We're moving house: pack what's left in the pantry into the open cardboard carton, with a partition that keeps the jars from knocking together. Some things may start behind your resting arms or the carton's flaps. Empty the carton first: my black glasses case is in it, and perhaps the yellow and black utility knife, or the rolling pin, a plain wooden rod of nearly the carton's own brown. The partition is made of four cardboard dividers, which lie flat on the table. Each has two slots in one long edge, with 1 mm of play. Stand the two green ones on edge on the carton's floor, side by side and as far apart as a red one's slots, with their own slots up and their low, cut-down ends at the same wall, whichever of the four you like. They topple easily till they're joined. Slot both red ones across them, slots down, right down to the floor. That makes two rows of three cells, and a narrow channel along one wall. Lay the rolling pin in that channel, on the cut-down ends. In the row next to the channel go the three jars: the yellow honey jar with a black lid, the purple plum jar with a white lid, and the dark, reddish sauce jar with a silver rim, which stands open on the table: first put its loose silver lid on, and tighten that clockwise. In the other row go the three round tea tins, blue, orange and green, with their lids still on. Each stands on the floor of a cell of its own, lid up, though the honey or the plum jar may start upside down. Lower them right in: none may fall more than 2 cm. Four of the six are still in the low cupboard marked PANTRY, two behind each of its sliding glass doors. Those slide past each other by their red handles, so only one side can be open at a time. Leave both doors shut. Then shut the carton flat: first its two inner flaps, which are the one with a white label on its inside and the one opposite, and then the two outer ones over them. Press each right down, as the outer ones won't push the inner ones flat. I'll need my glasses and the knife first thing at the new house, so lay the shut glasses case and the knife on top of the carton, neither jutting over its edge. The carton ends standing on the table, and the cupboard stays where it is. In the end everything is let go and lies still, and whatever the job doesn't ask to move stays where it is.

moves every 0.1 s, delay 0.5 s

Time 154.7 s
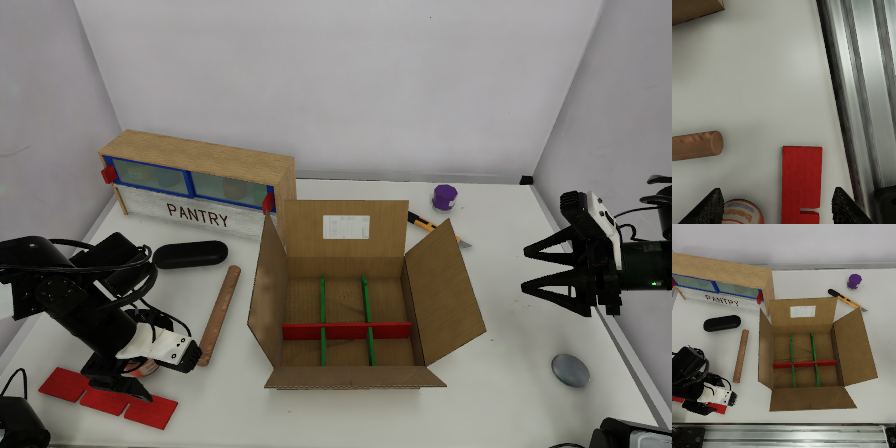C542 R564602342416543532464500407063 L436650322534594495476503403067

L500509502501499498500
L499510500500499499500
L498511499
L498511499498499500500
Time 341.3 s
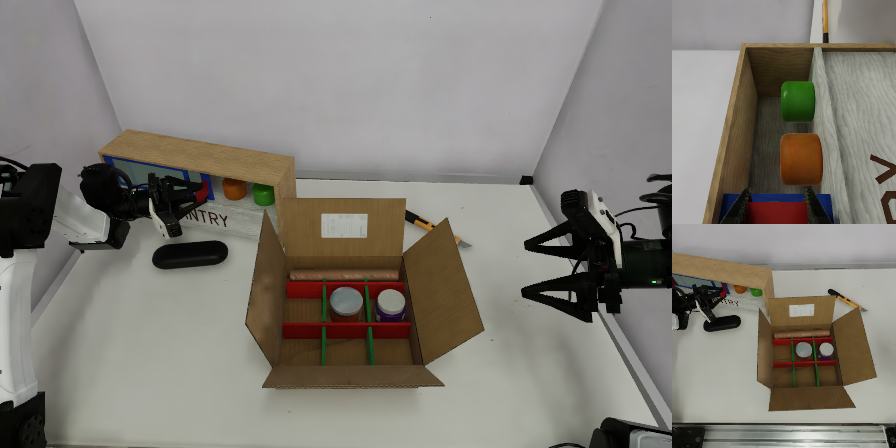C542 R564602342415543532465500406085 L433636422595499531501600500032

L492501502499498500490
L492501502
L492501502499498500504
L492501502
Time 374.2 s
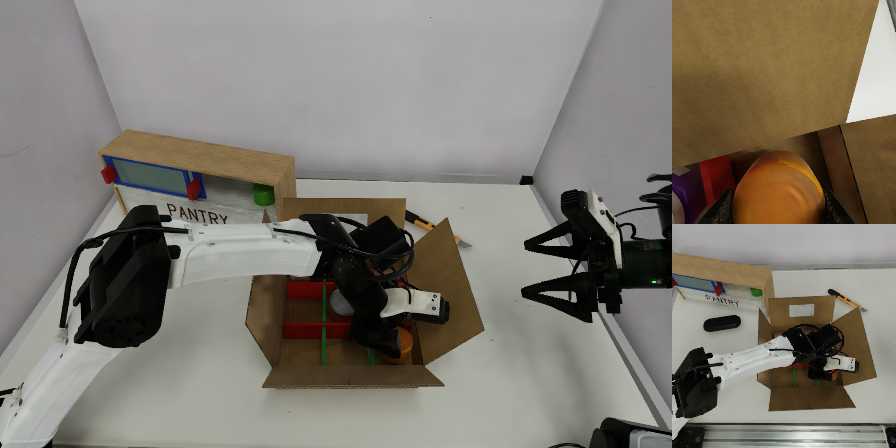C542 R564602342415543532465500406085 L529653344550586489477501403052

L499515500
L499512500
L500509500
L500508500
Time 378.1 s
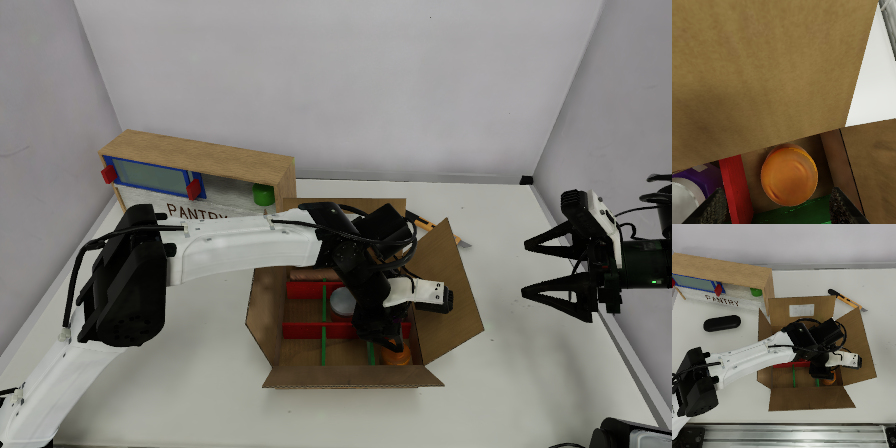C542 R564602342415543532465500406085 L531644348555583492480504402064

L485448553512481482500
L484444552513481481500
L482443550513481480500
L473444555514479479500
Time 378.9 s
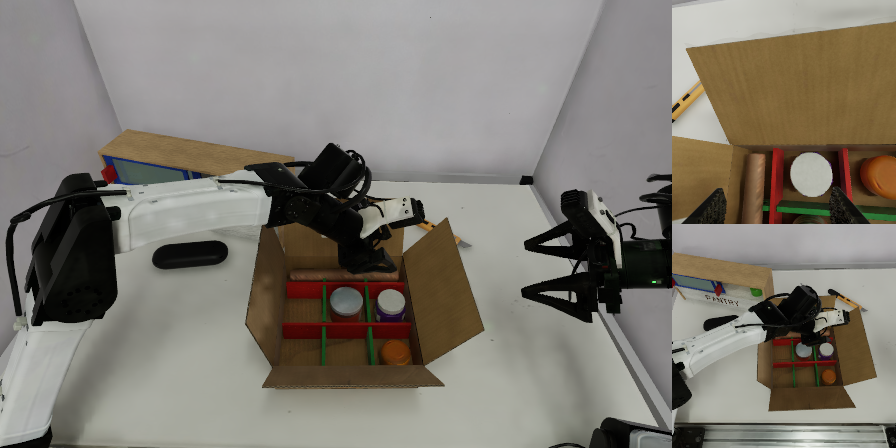C542 R564602342415543532465500406085 L526626373573565520508520402064

L465452540511482482500
L461450542512481481500
L461451539512481482500
L459449536513481482500
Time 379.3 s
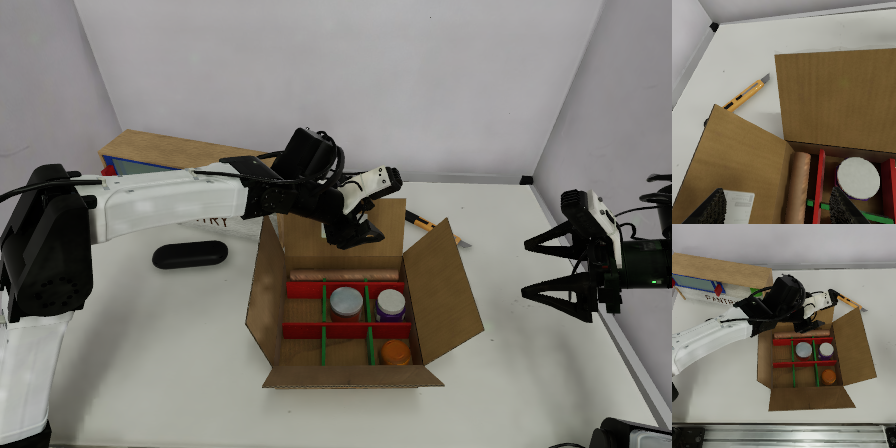C542 R564602342415543532465500406085 L520619384576556532522525406064

L458449533513481481500
L456451531513481482500
L452452530513481481500
L449452529513480481500
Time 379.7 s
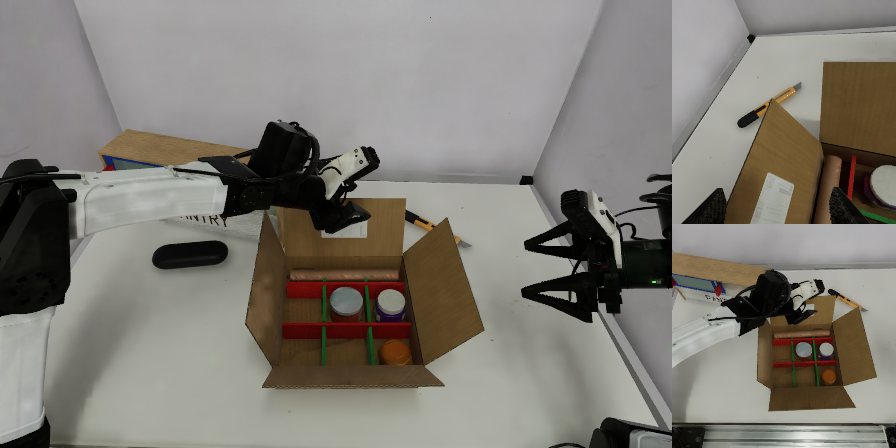C542 R564602342415543532465500406085 L511614394577545546537527411064

L448454525512481481500
L446455523512481481500
L444455520513481481500
L443458518513481481500
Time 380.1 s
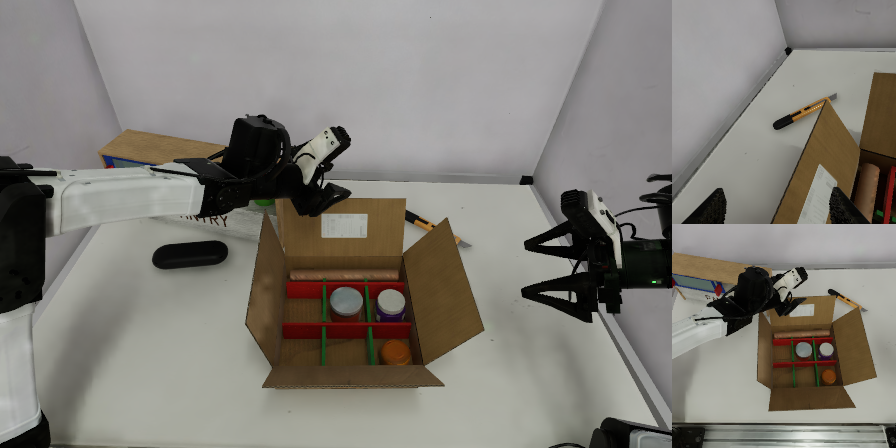C542 R564602342415543532465500406085 L502608401574534558550529419064

L441463514512481481500
L439466511512481481500
L438470508511482481500
L440478504510483482500
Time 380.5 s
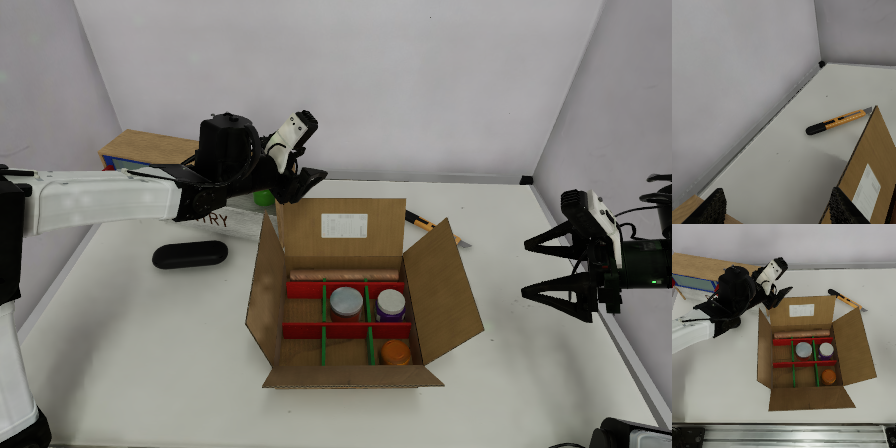C542 R564602342415543532465500406085 L491604407570524568562528427064

L443486501508484484500
L445494498506485485500
L458489498506488487500
L464495496504490489500
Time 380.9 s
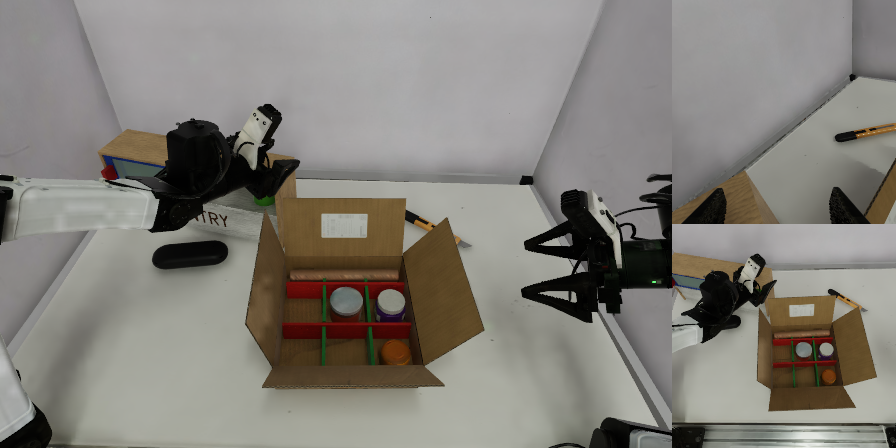C542 R564602342415543532465500406085 L478602411562513577574524437064

L469501494502492490500
L469513491499492492500
L472510493499493493500
L476512493499494493500
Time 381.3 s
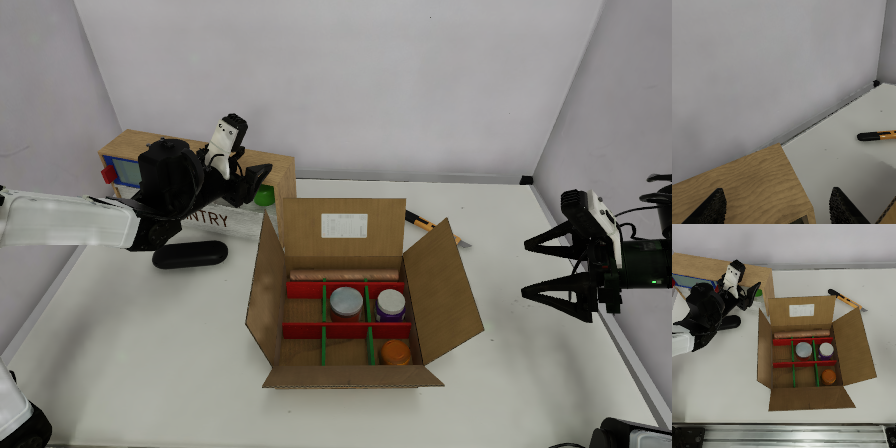C542 R564602342415543532465500406085 L463608411554509584582518446064

L480515493498495493500
L480525492495495494500
L483521494496496495500
L486527496494496495500
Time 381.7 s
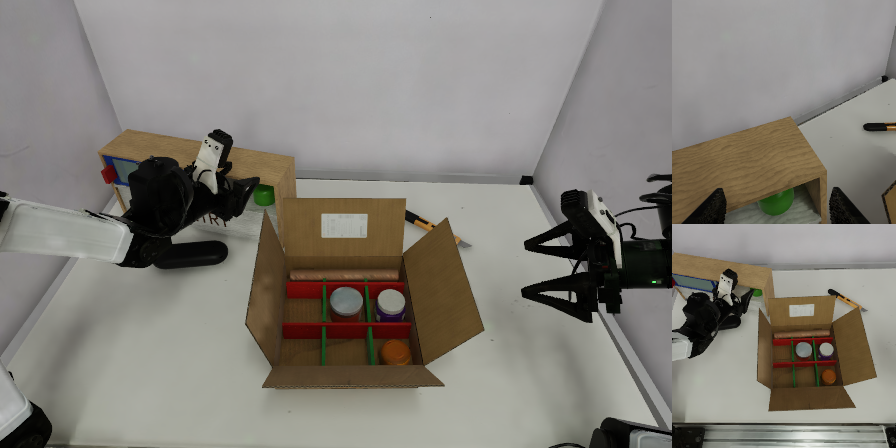C542 R564602342415543532465500406085 L459615410551511585584514448064

L488533497493497496500
L488536497492497496500
L490535502492497497500
L492526506494496496500
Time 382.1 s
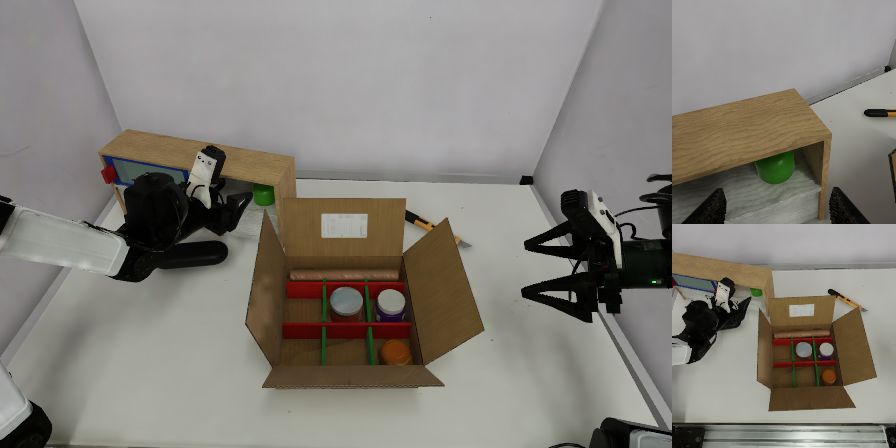C542 R564602342415543532465500406085 L455623407550516585585509449064

L494518509496496496500
L495509510499496496500
L497496514502496495500
L498487517504496495500
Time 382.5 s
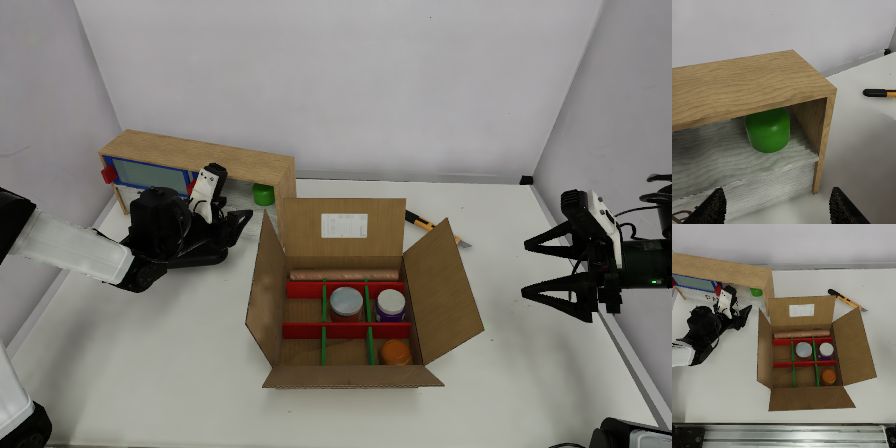C542 R564602342415543532465500406085 L454634406550525583585504447064

L498484517505496495500
L498485516505496496500
L497489514504496496500
L497491514503496497500
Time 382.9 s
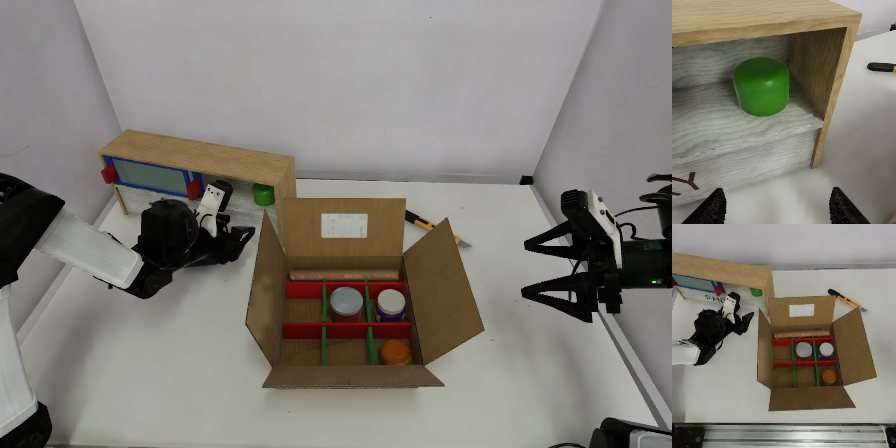C542 R564602342415543532465500406085 L455643407550531581585501447064

L497491513503496497500
L496490510503496497500
L494492507502496497500
L493494505502496497500
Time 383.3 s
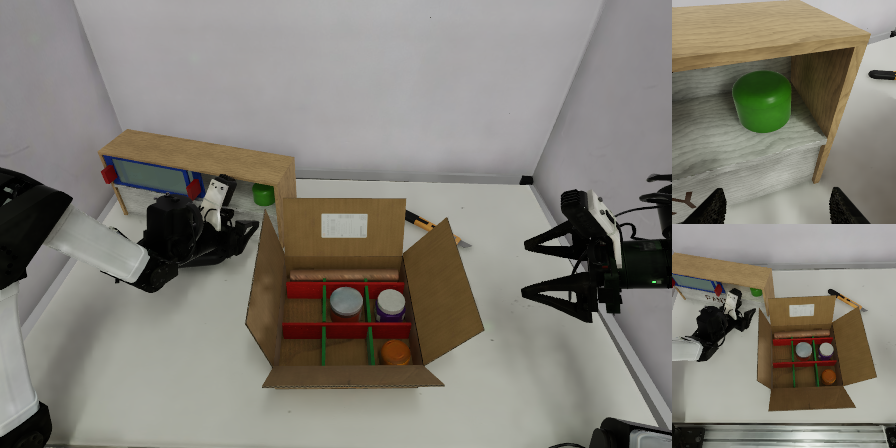C542 R564602342415543532465500406085 L456642410550529581585501447064

L493494505502496497500
L493494505502496497500
L493494505502496497500
L494494505502497498500
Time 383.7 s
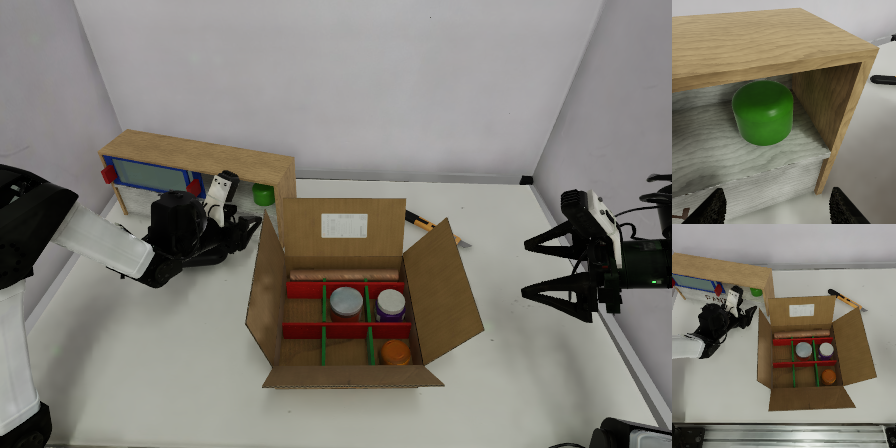C542 R564602342415543532465500406085 L457641412550528582585501447064

L495495504502497499500
L496497503
L498498502
hold
hold
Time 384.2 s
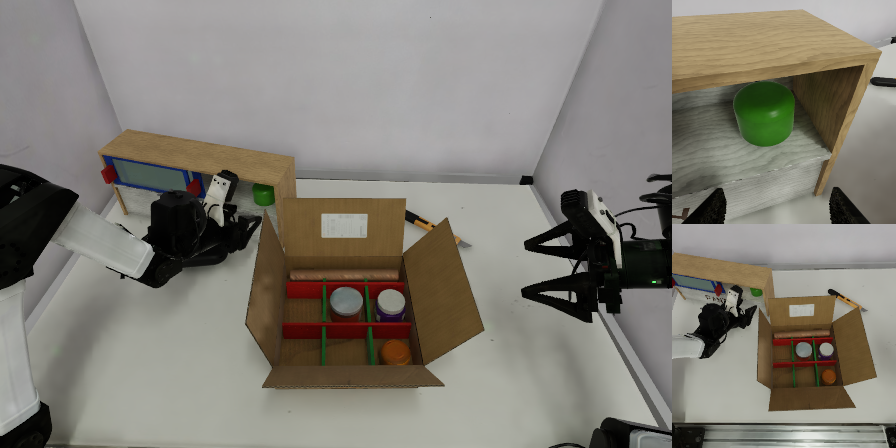C542 R564602342415543532465500406085 L457640413550527582585499448064

hold
hold
hold
L504502507
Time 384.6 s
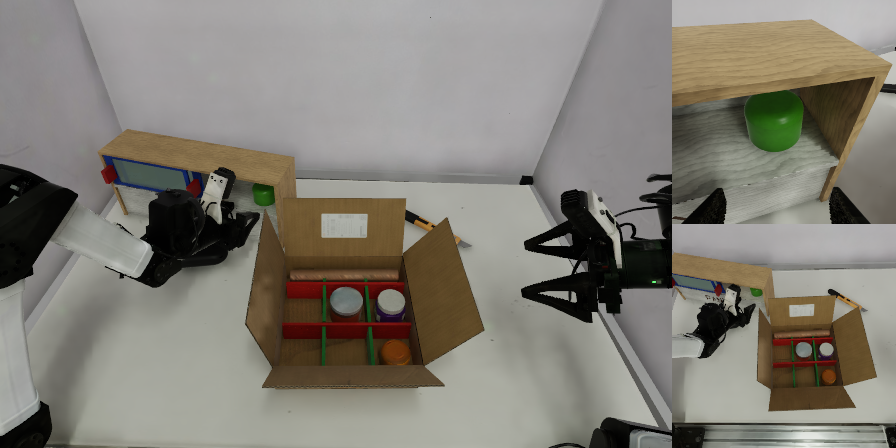C542 R564602342415543532465500406085 L456639414549526583586499450064

L507503515499500501500
L510502522
L511501524499499502500
L511503523
L511505520498500502500
L509507513497500502500
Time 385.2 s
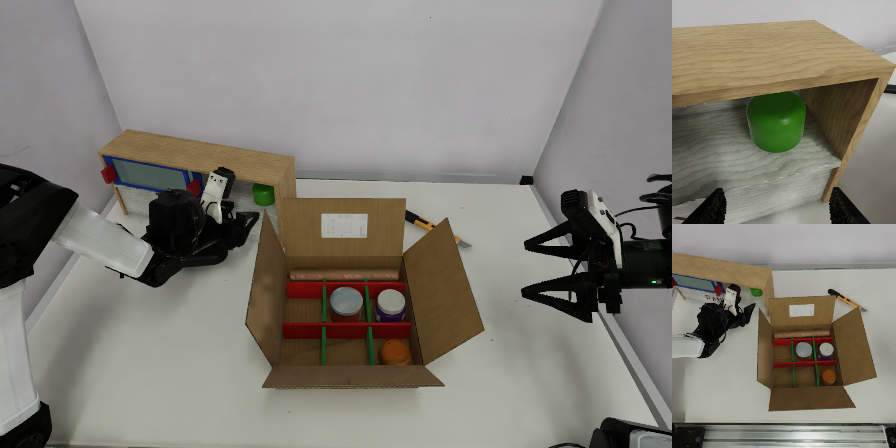C542 R564602342415543532465500406085 L456639415548525584587499450064

L509508510497501502500
L509507508497501502500
L510505508
L509505506
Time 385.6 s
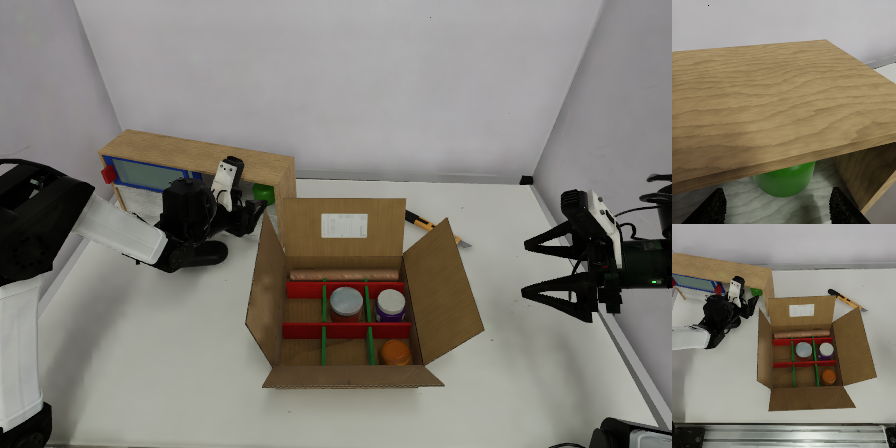C542 R564602342415543532465500406085 L459638423547523585587500451064

L508504504
L509504504
L509503505499501501500
L509503505
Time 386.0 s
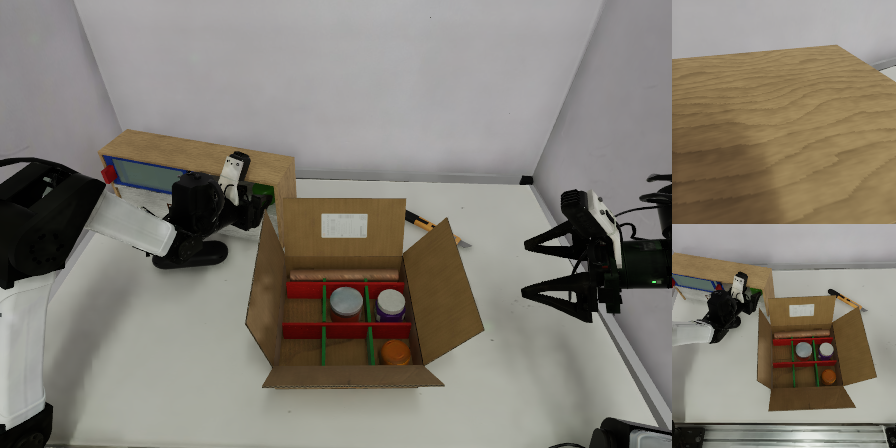C542 R564602342415543532465500406085 L462638428547524585587500452064

L508504502
L507504499
L506503498
L506503497
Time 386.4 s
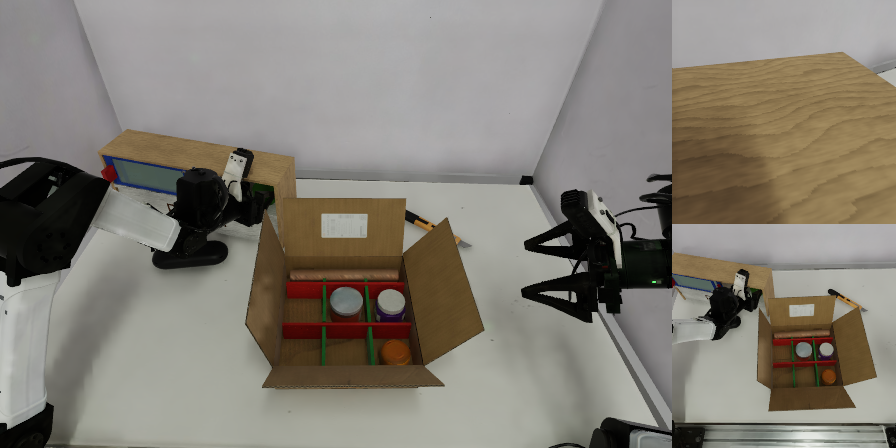C542 R564602342415543532465500406085 L463638430547524585588500452064

L506503498
L506503497
L504503498
L504503498
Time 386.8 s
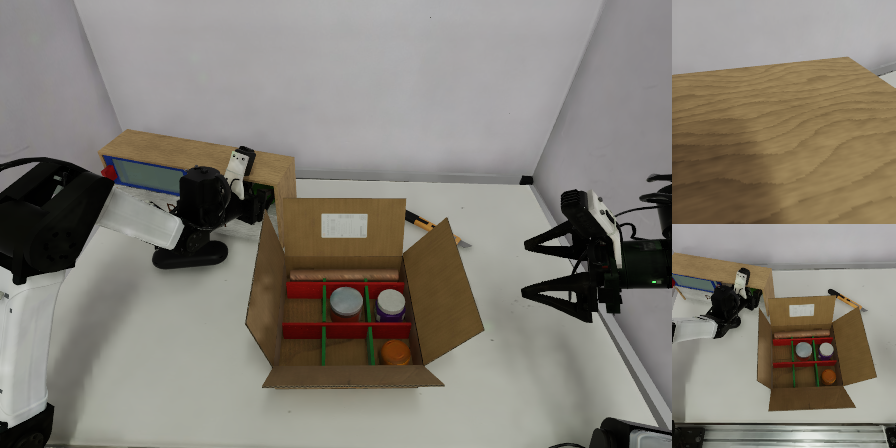C542 R564602342415543532465500406085 L463638432547523585588500452064

L504502498
L503501499
hold
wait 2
L499499500500500500471
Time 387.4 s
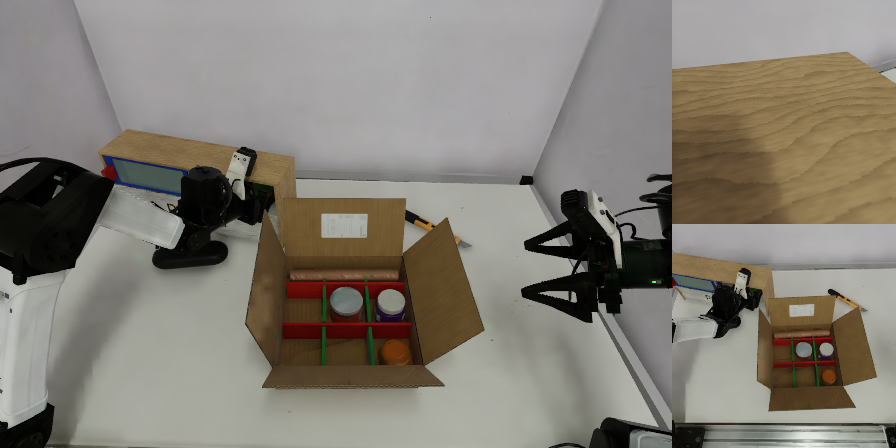C542 R564602342415543532465500406085 L464639431547525585588500452064

L499499500500500500471
L499499500500500500481
L499499500501500500485
L499499500501500500485
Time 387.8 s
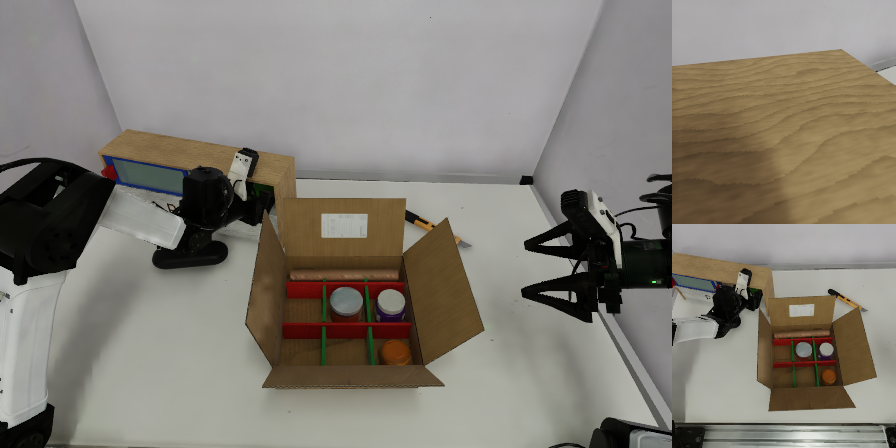C542 R564602342415543532465500406085 L464639431547525584587500451064

L500499500500500500485
hold
hold
hold
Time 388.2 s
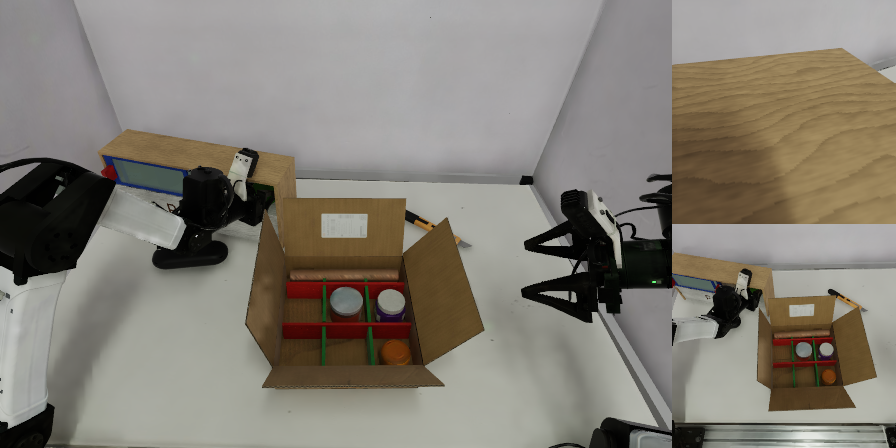C542 R564602342415543532465500406085 L464639431547526584587500451052

hold
L496495493501500500490
L491492485
L487491476502500499490
L483491468
L482491466
L481490467
L481490466501501500490
L480491465
L480494462501504502490
L480498459500507504490
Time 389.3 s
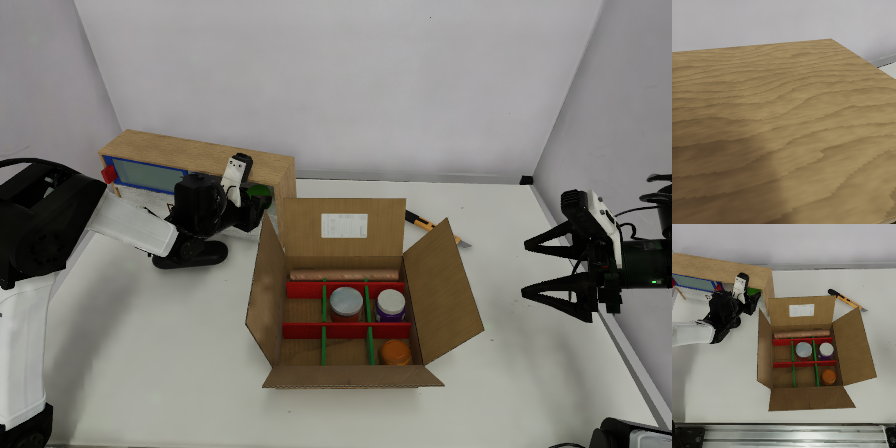C542 R564602342415543532465500406085 L461639424547526584587500451052

L485504459499512507490
L491506459499516509490
L497511458498521510490
L499517455496523512490
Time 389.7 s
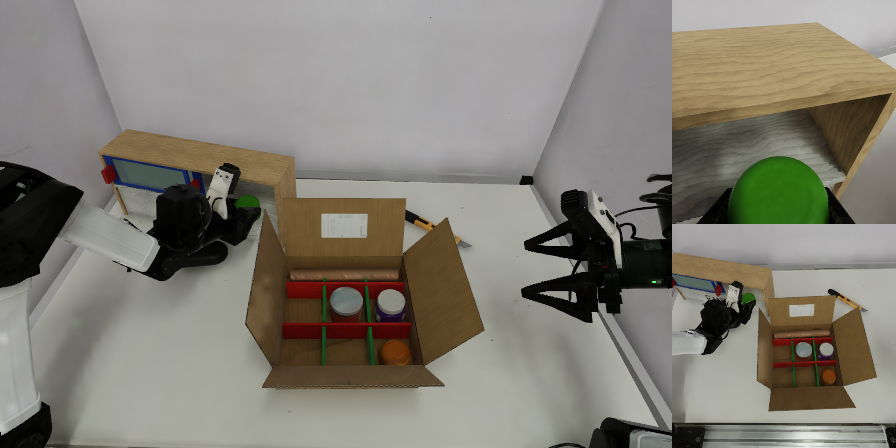C542 R564602342415543532465500406085 L456640414547527584587500451052

L500521451495526511490
L501521447494528511490
L501515458496522507490
L501514456496523506490
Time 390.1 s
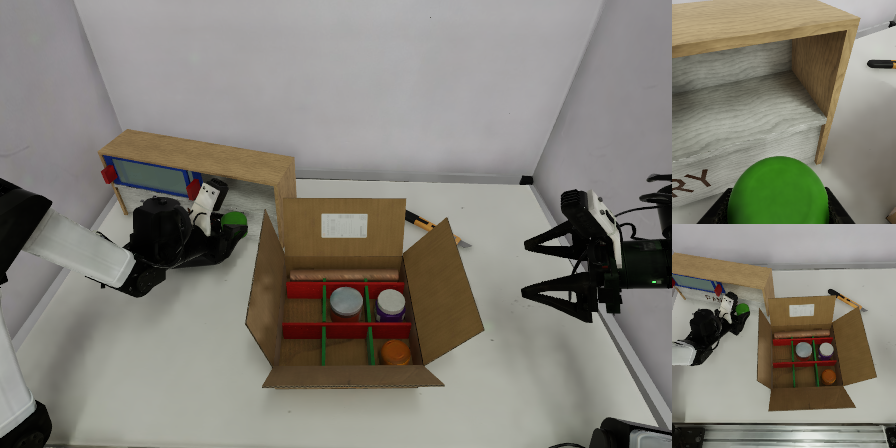C542 R564602342415543532465500406085 L452642403553533578582505442052

L501514452496525504490
L500511458496521503490
L500509453496523501490
L501508448496524500490
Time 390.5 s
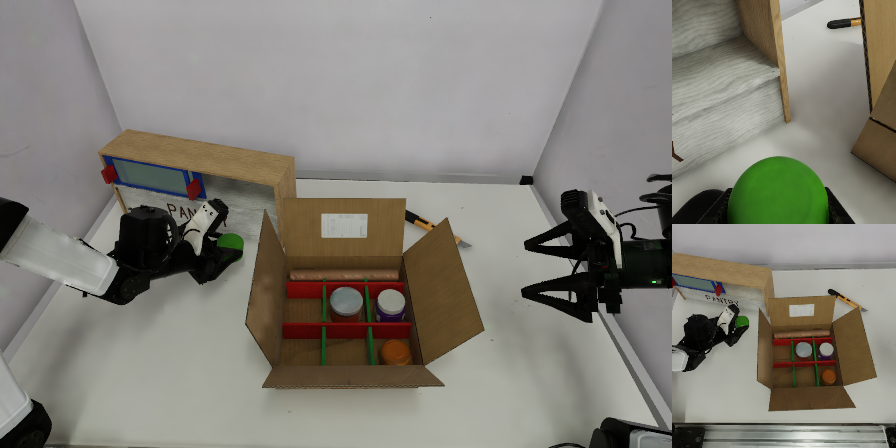C542 R564602342415543532465500406085 L452648392564543564567510426052

L500507453496521499490
L499506448495523498490
L500504445495524496490
L499503450495522495490
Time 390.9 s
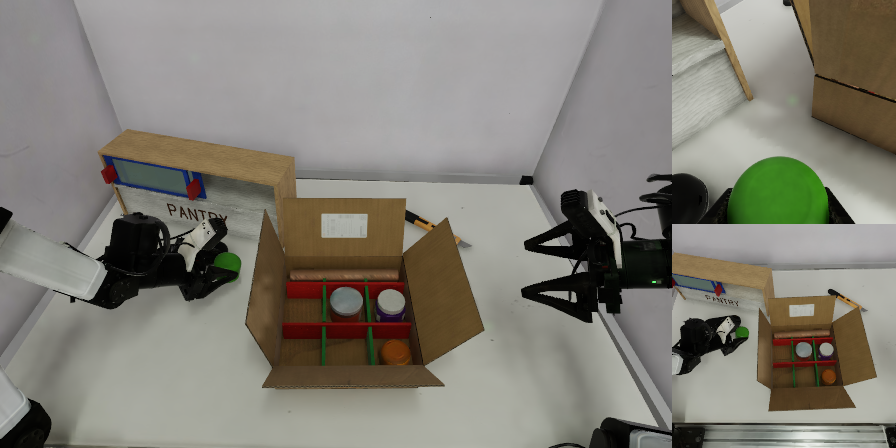C542 R564602342415543532465500406085 L452651384571548552554511417052

L499501445495523492490
L499498441495524490490
L499498446495521490490
L499493442496521487490
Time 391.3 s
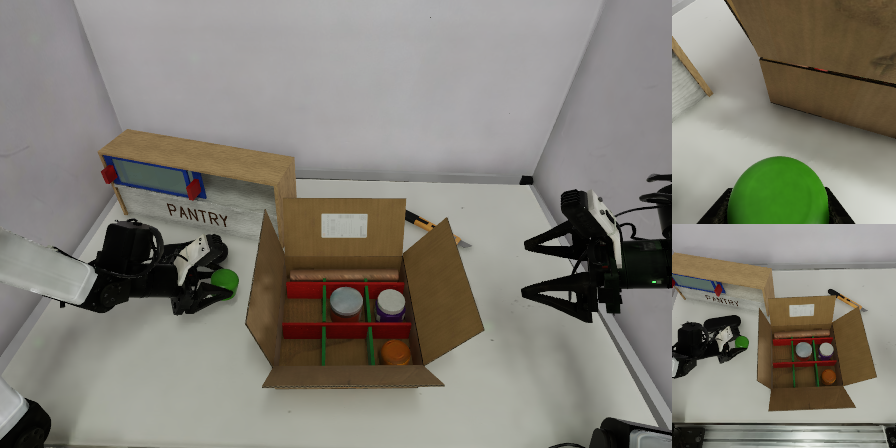C542 R564602342415543532465500406085 L452653374578550538539510408052

L498489441497522484490
L497490449496518486490
L497489453498517484490
L498488456500516482490
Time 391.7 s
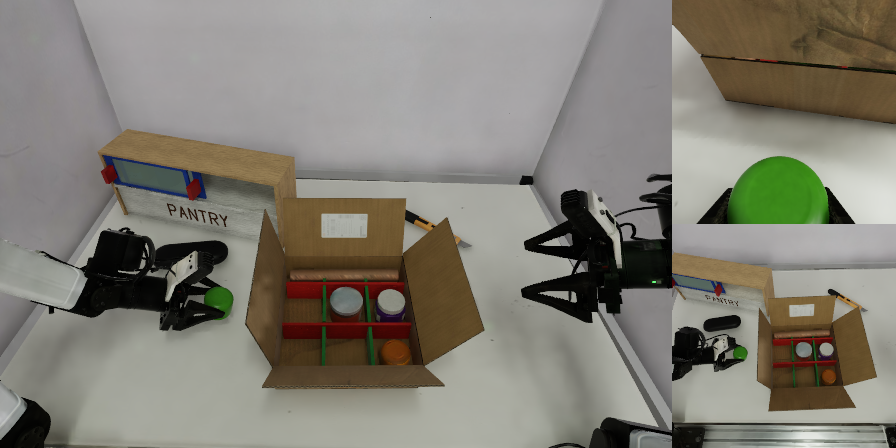C542 R564602342415543532465500406085 L451654363585547523522507403052

L497500460499513483490
L497510467499510485490
L498509477498507489490
L498510483498505492490
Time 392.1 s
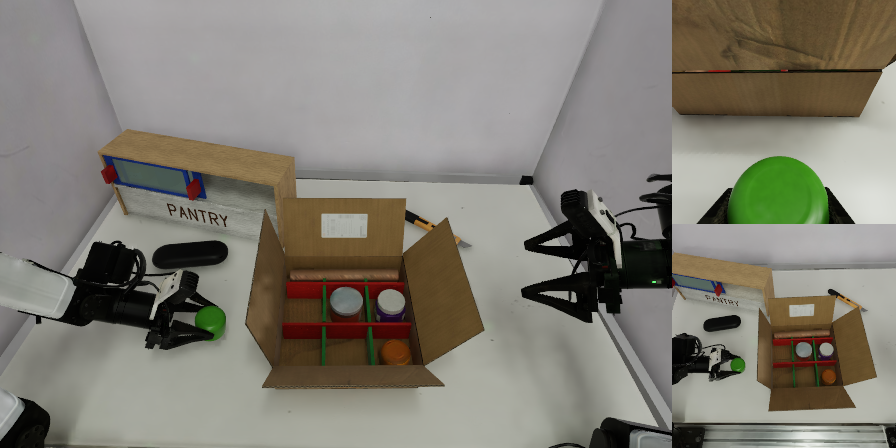C542 R564602342415543532465500406085 L450653352591540509507506400052

L499506488499504493490
L499509488497503494490
L498510486495502494490
L498507485495502494490
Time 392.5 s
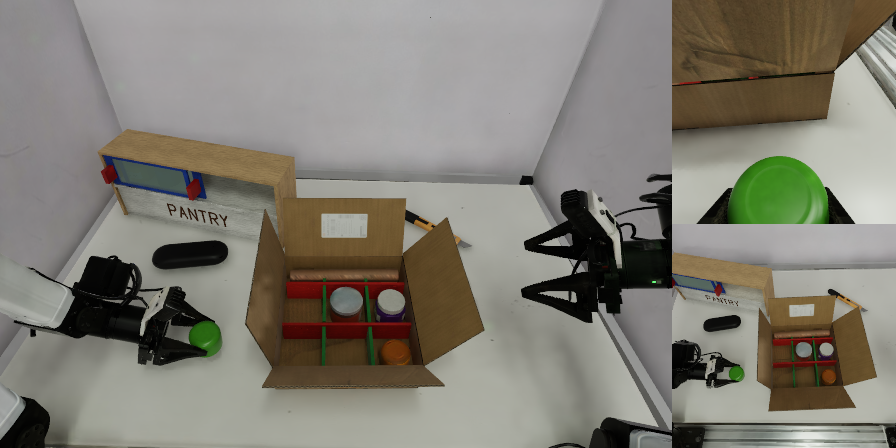C542 R564602342415543532465500406085 L449655345595532501499507400052

L498505485495502494490
L498502486494502495490
L498502485493502495490
L498502483492502495490
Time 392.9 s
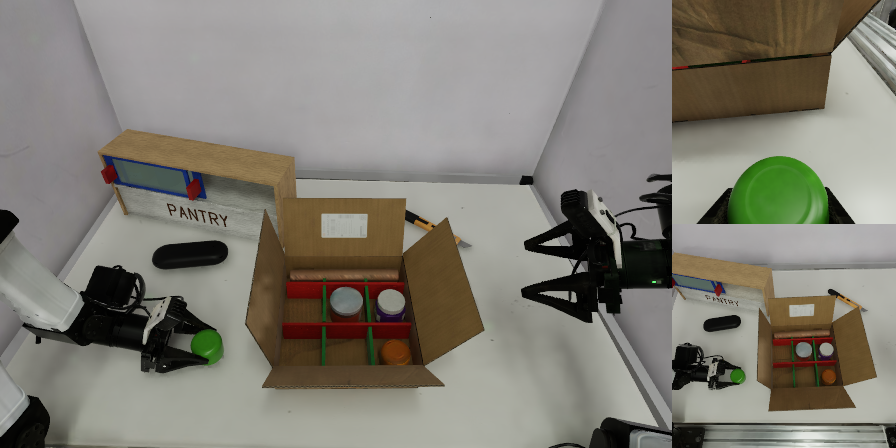C542 R564602342415543532465500406085 L449660345595530500497508400052

L498505482491502495490
L498503482491502495490
L497501483492502496490
L497501484491501497490
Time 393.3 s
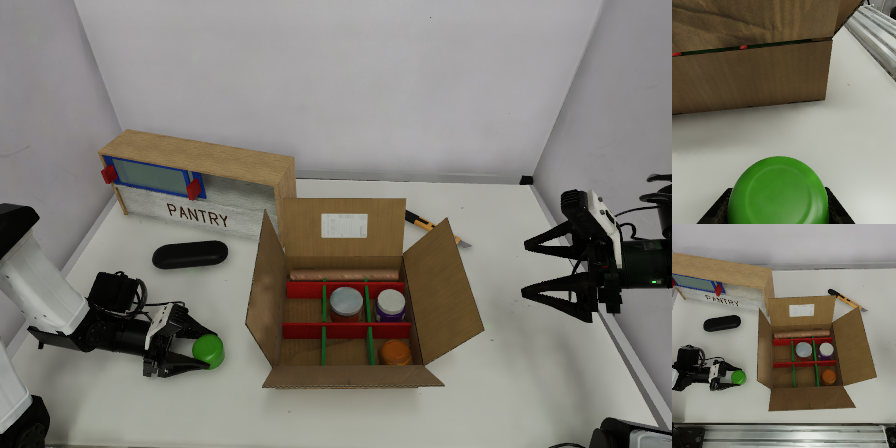C542 R564602342415543532465500406085 L449662345595530500497509400052

L496501484491501497490
L496501484491501497490
L496501484491501497490
L497501484492501498490
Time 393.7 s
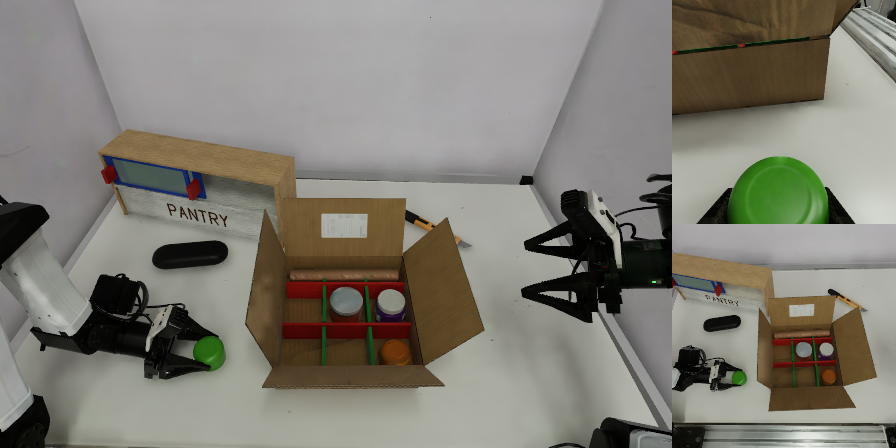C542 R564602342415543532465500406085 L450663344596528499496509400052

L499500487494501498490
L500500493496501499490
L500500498
hold
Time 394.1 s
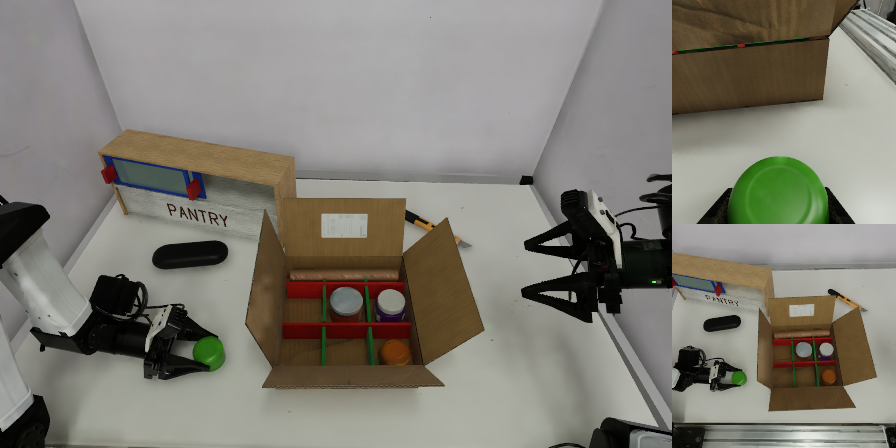C542 R564602342415543532465500406085 L449663344596528499497507400052

L501499502
L501499503
L501499503
L501499503
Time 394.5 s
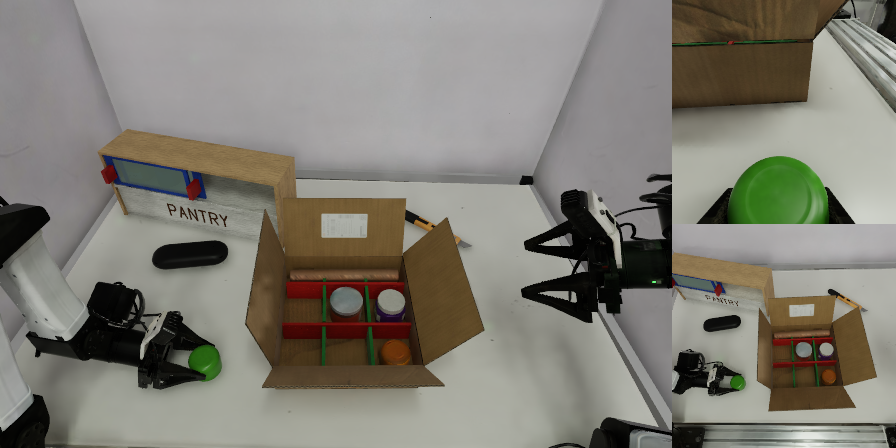C542 R564602342415543532465500406085 L449664340596526496496500400052

L501499503
L500499503
L500499503
L501499503
L500499503
L500500502
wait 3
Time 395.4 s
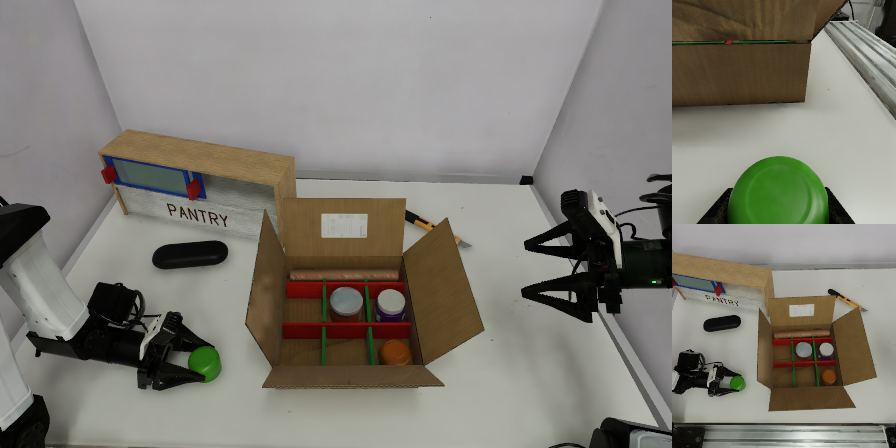C542 R564602342415543532465500406085 L449663340597526496496500400052

hold
L500500500501500500527
L500500500501500500527
L500500500501500500523
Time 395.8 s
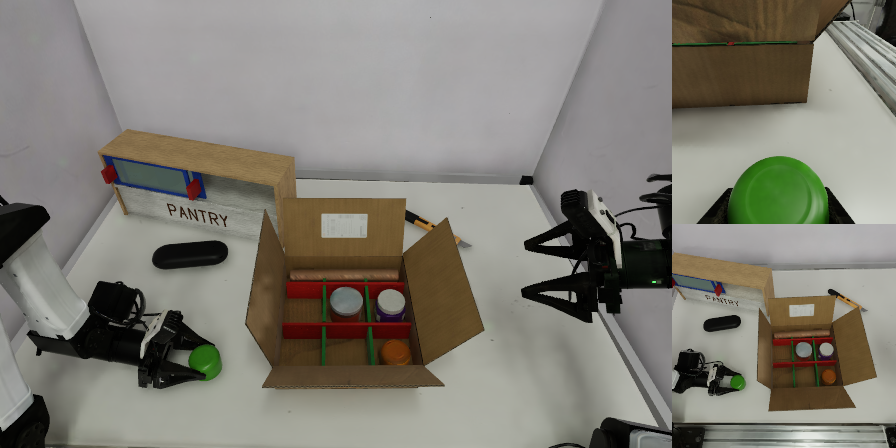C542 R564602342415543532465500406085 L449663340597526496496500400052

hold
hold
hold
L499503498498500505500
L497506496496499509500
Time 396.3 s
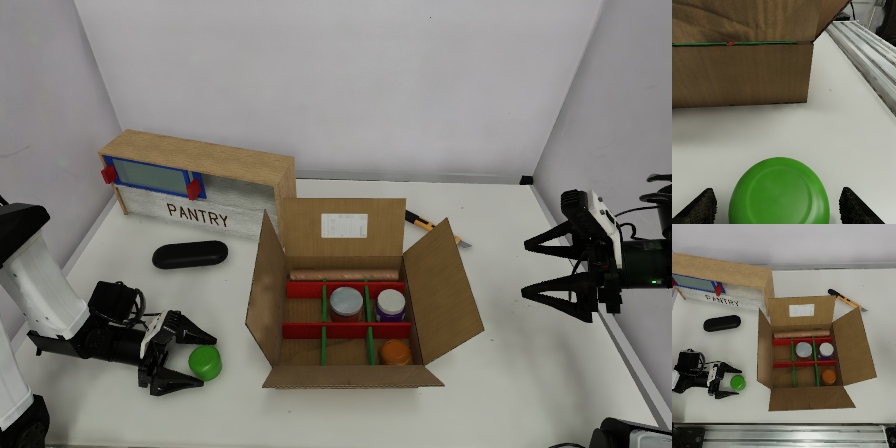C542 R564602342415543532465500406085 L449663340597526496496500400077

L496509494494499513500
L496510494494499515500
L496509494495499517500
L496508494495499518500
L496505495497499518500
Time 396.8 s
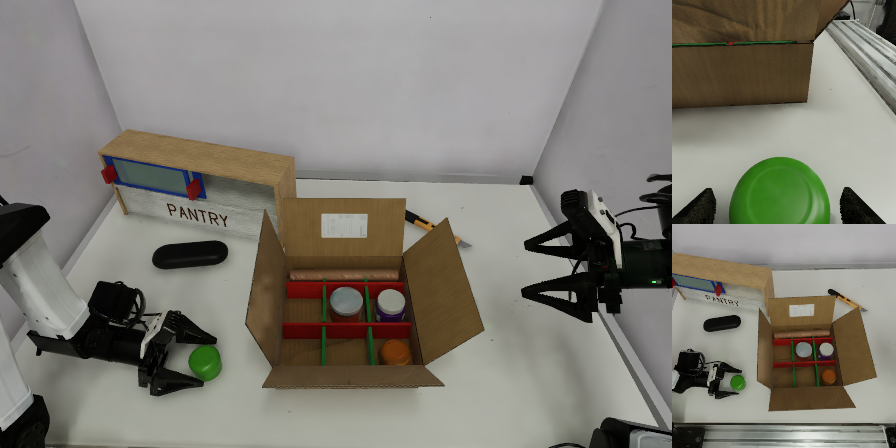C542 R564602342415543532465500406085 L448664340596528496496499400077

L496504497497499518500
L495504497497499522500
L495503498497499526500
L494501498498499529500
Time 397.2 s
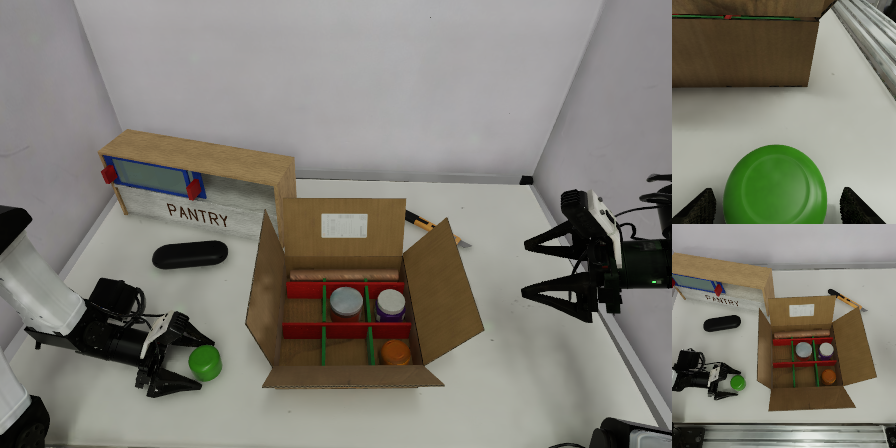C542 R564602342415543532465500406085 L448665339592540496498496400077

L493501498498498530500
L492503497497496529500
L491504496496496528500
L492503497497495525500
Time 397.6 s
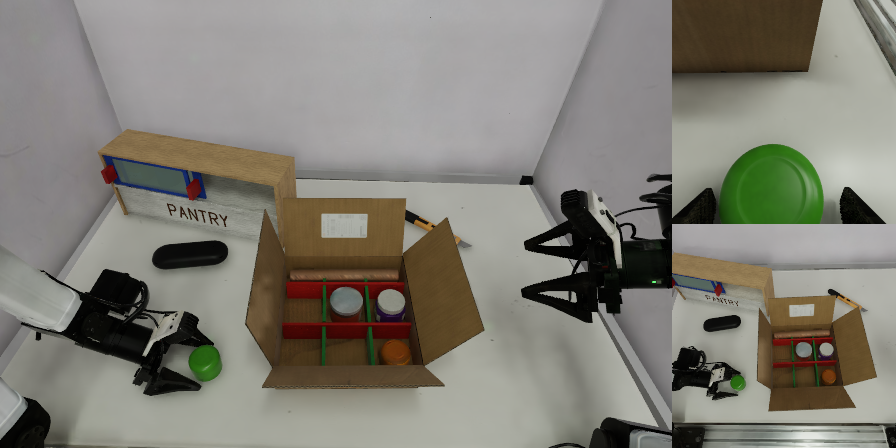C542 R564602342415543532465500406085 L447665339584555497497499400077

L492501499498496522500
L496498500499497518500
L499495501500498514500
L500495501500498509500
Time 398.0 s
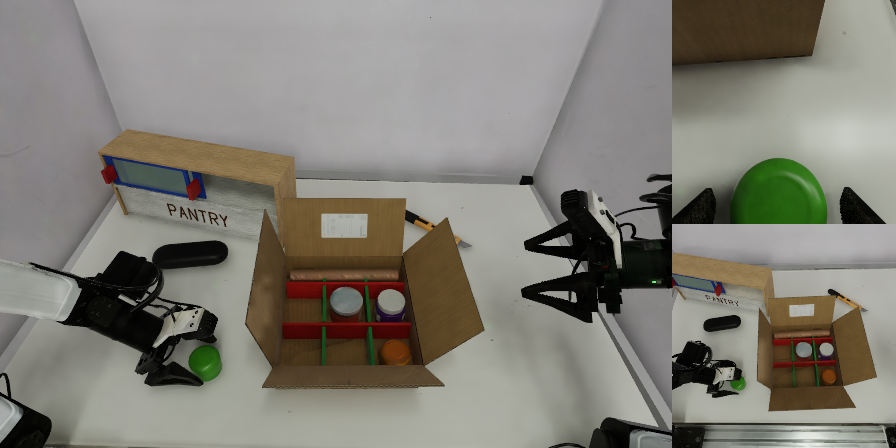C542 R564602342415543532465500406085 L448663340570571497495501400077

L498497500500497506500
L496499500499497504500
L497499500499497503500
L498498500499497503500
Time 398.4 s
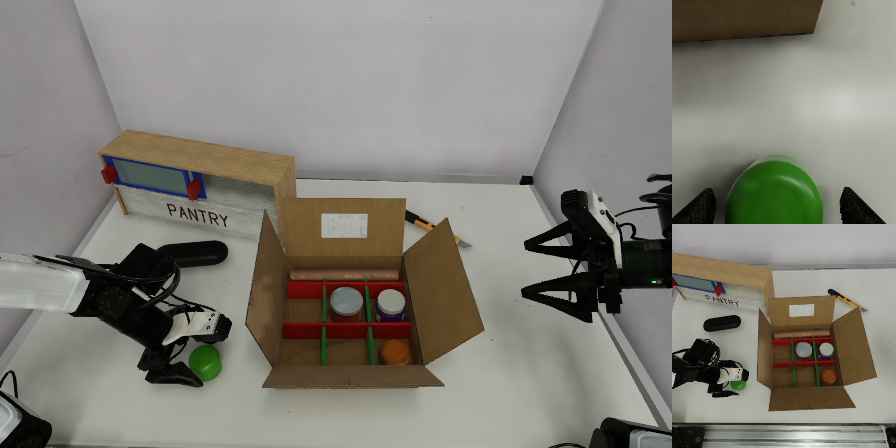C542 R564602342415543532465500406085 L448663340556583497495500400077

L499498500500498502500
L500497501
L501497502
L501497502
